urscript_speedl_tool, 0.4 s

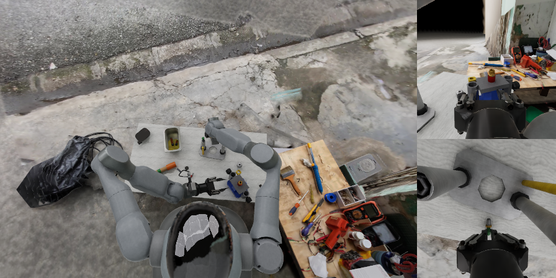R 35 1308 579, -4 96 27, -98 1 -18, 8. L 114 1193 238, 91 35 23, 25 -1 -97, 46. Camera 1553, 1 92 39, 100 -1 0

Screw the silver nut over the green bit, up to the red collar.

speedl(in_tool([0.000, 0.000, 0.000, 0.00, 0.00, 0.00]), a=5) # right
rq_move(255) # right
speedl(in_tool([0.018, 0.018, 0.031, -0.01, 0.13, 0.00]), a=5) # left
rq_move(134) # left
